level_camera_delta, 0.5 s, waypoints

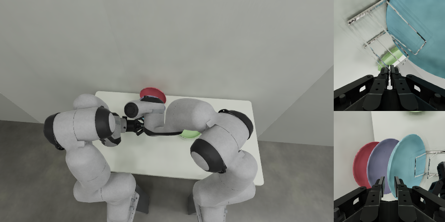R -138 960 600, 10 82 57, -15 58 -80, 19. L -144 1083 526, 87 45 19, 14 -61 78, 3. Camera 1181, -2 86 51, 100 2 0

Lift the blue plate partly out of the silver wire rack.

R505534527499502499501 L500500500500500500497
